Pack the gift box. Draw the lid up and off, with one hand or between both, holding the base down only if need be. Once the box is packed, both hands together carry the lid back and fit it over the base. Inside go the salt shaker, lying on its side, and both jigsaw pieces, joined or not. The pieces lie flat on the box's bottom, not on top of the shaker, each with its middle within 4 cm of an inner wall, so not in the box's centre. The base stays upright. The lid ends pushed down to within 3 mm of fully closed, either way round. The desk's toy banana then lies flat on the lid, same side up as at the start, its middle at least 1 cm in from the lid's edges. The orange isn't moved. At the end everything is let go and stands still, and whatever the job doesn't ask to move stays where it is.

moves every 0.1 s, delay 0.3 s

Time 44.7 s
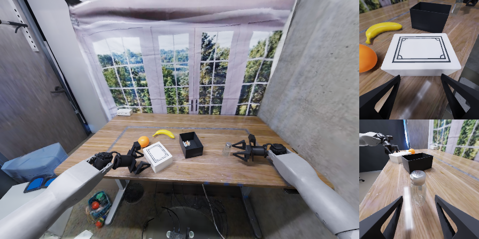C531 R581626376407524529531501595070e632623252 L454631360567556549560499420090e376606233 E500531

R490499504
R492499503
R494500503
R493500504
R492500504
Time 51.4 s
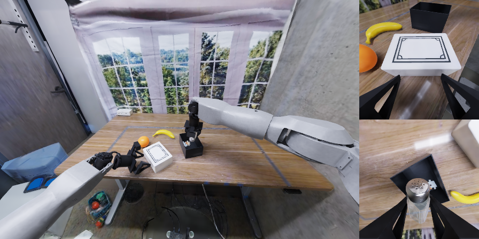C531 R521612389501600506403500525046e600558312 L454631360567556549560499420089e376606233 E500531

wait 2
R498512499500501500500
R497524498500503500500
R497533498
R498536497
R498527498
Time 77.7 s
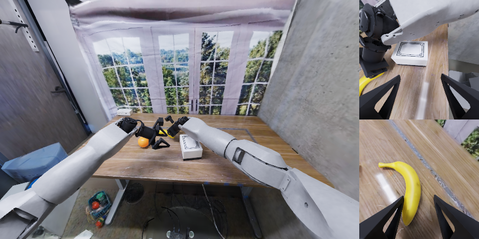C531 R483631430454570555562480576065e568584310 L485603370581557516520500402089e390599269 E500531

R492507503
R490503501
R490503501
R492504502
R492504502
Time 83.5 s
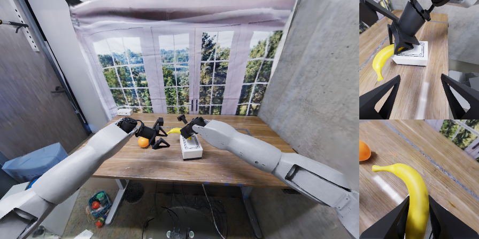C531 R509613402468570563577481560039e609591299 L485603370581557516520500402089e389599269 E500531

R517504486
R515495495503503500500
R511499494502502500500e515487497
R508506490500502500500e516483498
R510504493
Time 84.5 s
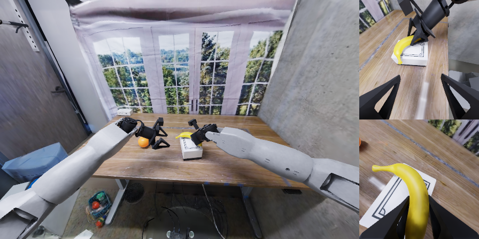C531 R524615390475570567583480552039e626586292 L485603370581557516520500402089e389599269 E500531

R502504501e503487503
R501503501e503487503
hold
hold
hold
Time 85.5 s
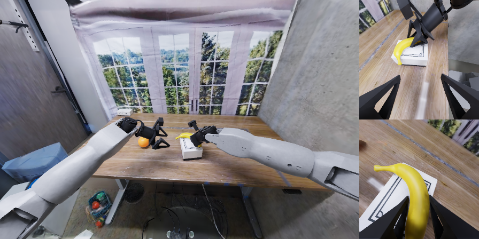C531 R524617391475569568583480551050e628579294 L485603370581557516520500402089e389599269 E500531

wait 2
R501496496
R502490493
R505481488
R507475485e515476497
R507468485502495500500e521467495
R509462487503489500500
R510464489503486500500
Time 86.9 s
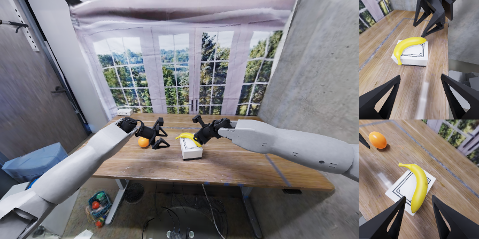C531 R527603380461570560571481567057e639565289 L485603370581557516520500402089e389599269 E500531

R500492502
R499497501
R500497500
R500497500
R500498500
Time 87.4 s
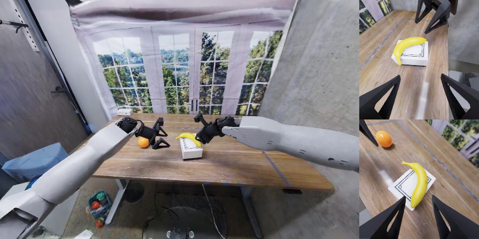C531 R528600378459570558567480571057e642560288 L485603370581557516520500402089e389599269 E500531

hold
hold
hold
hold
hold
hold
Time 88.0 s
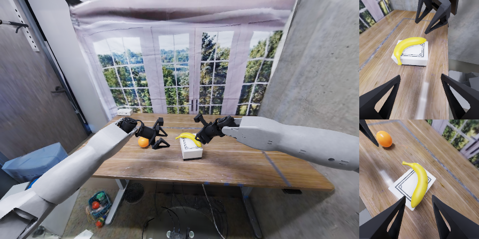C531 R528600378459570558567480571057e642560288 L485603370581557516520500402089e389599269 E500531

hold
hold
hold
hold
hold
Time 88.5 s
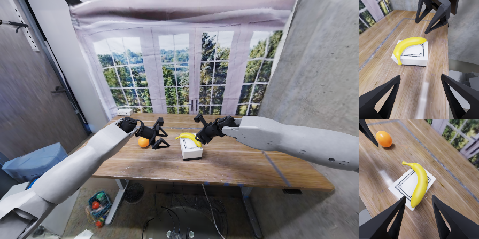C531 R528600378459570558567480571057e642560288 L485603370581557516520500402089e389599269 E500531

hold
hold
hold
hold
hold
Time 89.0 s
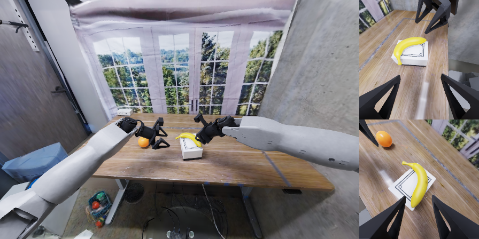C531 R528600378459570558567480571057e642560288 L485603370581557516520500402089e389599269 E500531

done
